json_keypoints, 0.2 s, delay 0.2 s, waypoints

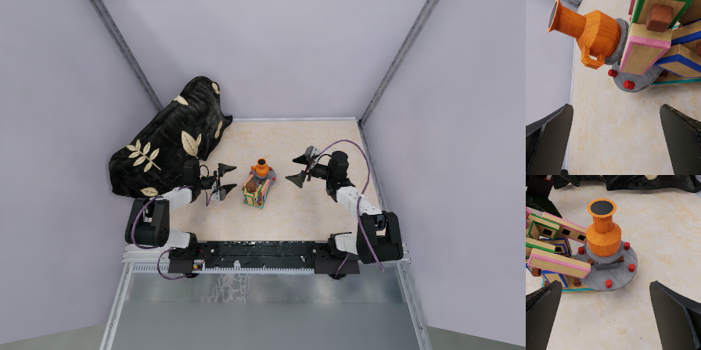R 303 -123 204, 36 92 -11, 93 -37 -1, 86. L 302 131 135, 19 -96 -19, -59 4 -81, 83. Camera -150 -21 979, 48 2 -88, 1 -100 -2
{"right": {"points": [259.7, -233.6, 217.1, 253.9, -103.1, 204.2, 352.8, -142.1, 203.3]}, "left": {"points": [279.2, 246.0, 157.8, 272.2, 132.9, 93.0, 332.7, 128.3, 176.0]}}

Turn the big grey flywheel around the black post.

{"right": {"points": [260.4, -233.6, 216.3, 254.2, -102.9, 204.2, 353.7, -142.1, 202.9]}, "left": {"points": [301.0, 279.3, 204.0, 312.0, 163.6, 142.9, 380.9, 176.9, 223.3]}}
